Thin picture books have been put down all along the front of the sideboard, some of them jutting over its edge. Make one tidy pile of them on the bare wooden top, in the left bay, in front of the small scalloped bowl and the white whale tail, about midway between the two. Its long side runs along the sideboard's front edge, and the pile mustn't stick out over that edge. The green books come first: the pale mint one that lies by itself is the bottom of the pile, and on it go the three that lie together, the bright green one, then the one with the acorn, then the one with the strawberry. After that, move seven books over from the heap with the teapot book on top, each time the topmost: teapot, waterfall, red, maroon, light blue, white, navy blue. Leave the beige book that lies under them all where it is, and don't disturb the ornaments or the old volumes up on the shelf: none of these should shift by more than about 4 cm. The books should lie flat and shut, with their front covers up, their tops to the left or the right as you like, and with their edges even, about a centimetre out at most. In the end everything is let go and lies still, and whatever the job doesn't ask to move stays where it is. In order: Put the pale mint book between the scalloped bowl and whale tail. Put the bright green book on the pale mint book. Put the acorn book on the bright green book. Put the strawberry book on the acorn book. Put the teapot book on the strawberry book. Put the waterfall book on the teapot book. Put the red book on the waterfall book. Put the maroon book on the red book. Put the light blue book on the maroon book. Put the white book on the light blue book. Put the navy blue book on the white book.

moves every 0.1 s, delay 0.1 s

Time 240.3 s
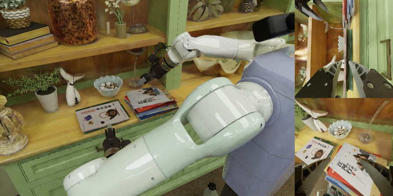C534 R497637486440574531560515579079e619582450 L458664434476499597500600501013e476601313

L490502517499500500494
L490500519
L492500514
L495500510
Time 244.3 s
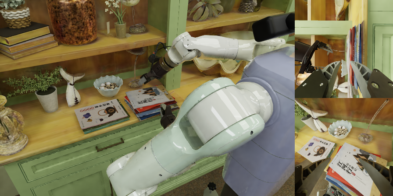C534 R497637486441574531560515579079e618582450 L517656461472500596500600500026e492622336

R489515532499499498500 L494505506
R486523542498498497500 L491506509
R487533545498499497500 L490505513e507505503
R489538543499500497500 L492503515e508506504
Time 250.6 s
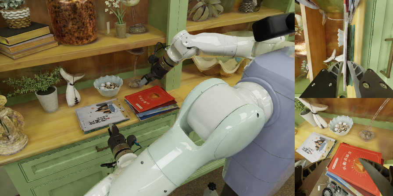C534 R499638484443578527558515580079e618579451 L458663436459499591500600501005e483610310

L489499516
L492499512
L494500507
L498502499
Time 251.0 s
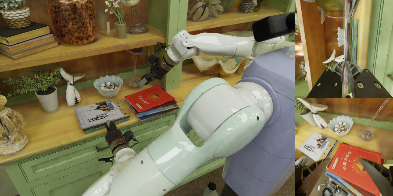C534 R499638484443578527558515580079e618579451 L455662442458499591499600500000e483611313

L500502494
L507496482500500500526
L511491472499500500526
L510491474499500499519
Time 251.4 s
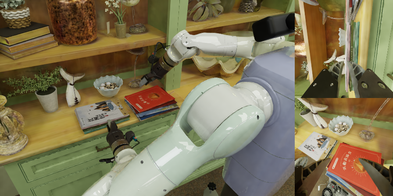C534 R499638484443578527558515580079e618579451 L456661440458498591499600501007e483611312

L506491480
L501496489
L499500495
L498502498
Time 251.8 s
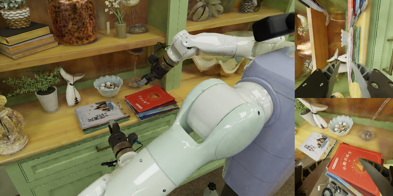C534 R499638484443578527558515580079e618579451 L460657432459499591500600501026e481605306

L498502498
L497503498
L498503498
L498502498
L498502499e497497502
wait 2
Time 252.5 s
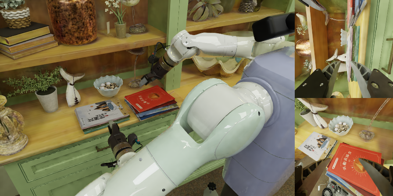C534 R499638484443578527558515580079e618579451 L460658432458500591501600501026e481605306

hold
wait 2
L507500502
L514500505
L532499512500501500500
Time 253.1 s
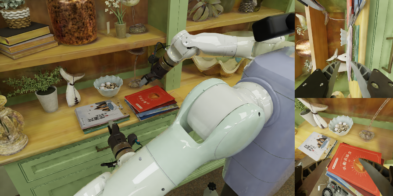C534 R499638484443578527558515580079e618579451 L460658432458500591499600500026e481605307

L545499518500502499500
L559499525501505498500
L565499529501506499500
L568499531501506498500
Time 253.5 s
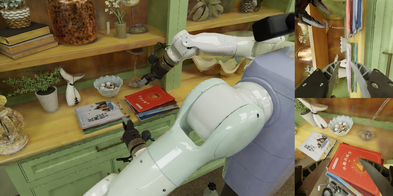C534 R499638484443578527558515580079e618579451 L477658439461500592498600499026e484611311

L568498532501506498500
L567497533501505498500
L566498533501505498500
L560498530501505499500
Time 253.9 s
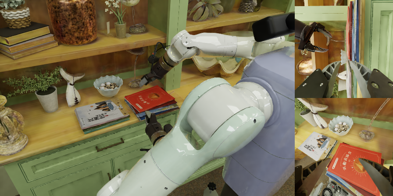C534 R499638484443578527558515580079e618579451 L502658451467500594499600499026e490621321

L553498526501504499500
L537498519
L527498513
L513499507
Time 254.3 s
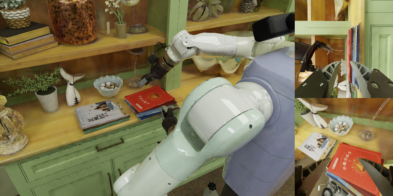C534 R499638484443578527558515580079e618579451 L519658459470500595500600500026e497627330

L507499503e506504499
L502500501e504503497
hold
hold
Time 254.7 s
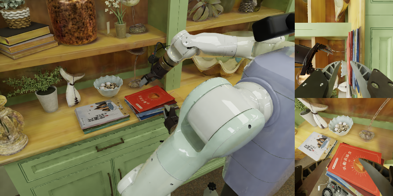C534 R499638484443578527558515580079e618579451 L521658460471500596499600500026e499628331

hold
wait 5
R495504508 L499501501
R489507515 L498503503
R481517527 L496505507
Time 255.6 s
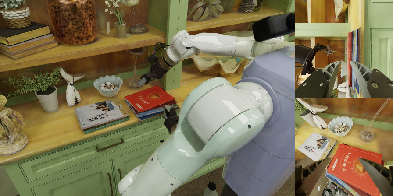C534 R498638485443578527558515580079e617579451 L522658461471500596500600500026e500628331

R475525535 L495506511
R476535538 L494504514e510505504
R478541535 L494503515e510506504
R487542523 L495503511
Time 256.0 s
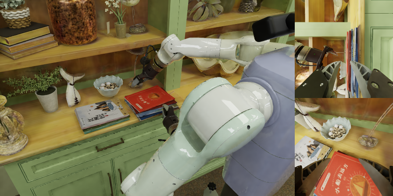C534 R487649499442577527557515580079e601581447 L520660465471500596500600500026e502629333

R495541513 L497501508
R500530505 L498499505
R501519499 L498499502
R503508494 Le506503495
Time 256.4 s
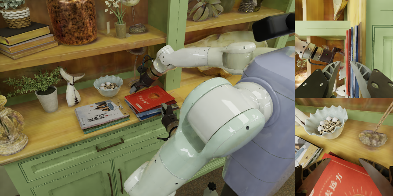C534 R485662504443578527558515580079e590585441 L519661468471500596500600500026e503630334

R505504490 Le507504494
R509502483
R512501479
R512502476
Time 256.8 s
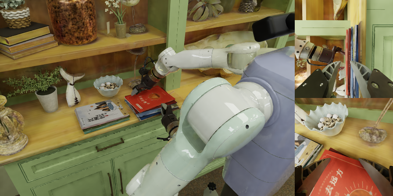C534 R488663501444578528559514579079e596586444 L519661468471500596500600500026e505631333

R512503476
R510503478
R510504481 Le508504494
R506503487 Le509504494
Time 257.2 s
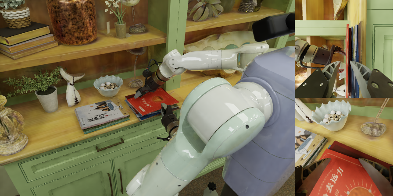C534 R492662494443577528559514580079e606587447 L519661468471499596500600500026e505631333

R503502493
R500487497 L501501500500500500474
R500471499 L501501500500500500474
R500456498 L500499500500500500487
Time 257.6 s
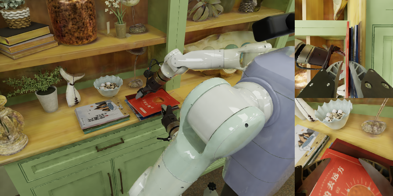C534 R493659491444578527559515580079e609586448 L519661468471500596500600500009e507632332

R501450496 L500495500
R509459482 L500492500e504502494
R517468470 L500489501e504502493
R514485475 L499490500
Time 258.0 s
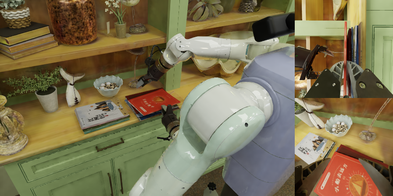C534 R496642487444578528559515579079e613581450 L519660468471501596500600499003e507632331

R505493488 L500492501
R502499497 L499495500
Re501495501 L499496500
Re500495501 L499496500
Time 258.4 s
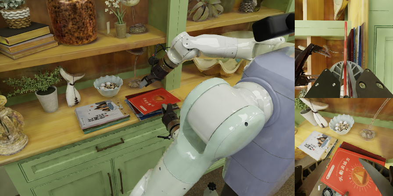C534 R499640482443578527558515580079e618580451 L519659468471501596501600500003e507632330

L499496500
L499496500
L499498500
hold
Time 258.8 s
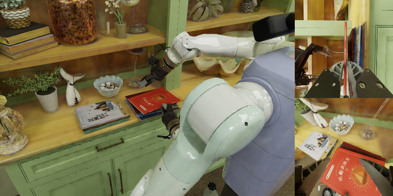C534 R499639482443578527558515580079e618579451 L519658468471500596500600500003e507632330

hold
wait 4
L493499497
L485498494
L465498486
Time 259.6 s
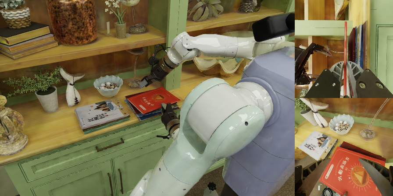C534 R499640482443578527558515580079e618579451 L517658467471500596500600500004e506631328

L451498479500501501498
L435499472
L428500468499501501498
L425500467499502501498
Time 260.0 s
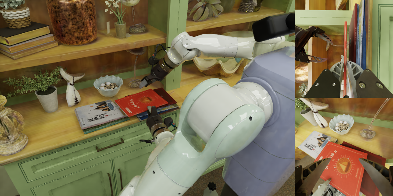C534 R499640482443578527558515580079e618579451 L499657459473500596501600501004e497625319

L424500466
L425502466499501502498
L428505466499502502498
L440505471
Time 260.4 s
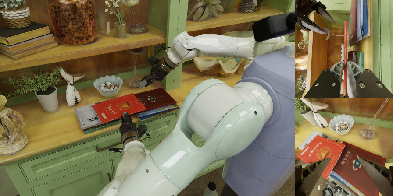C534 R499640482443578527558515580079e618579451 L475656448477499597502600501004e487614309

L453506478499500502498e487482497
L477510489e493493503
L489513496
L499511499
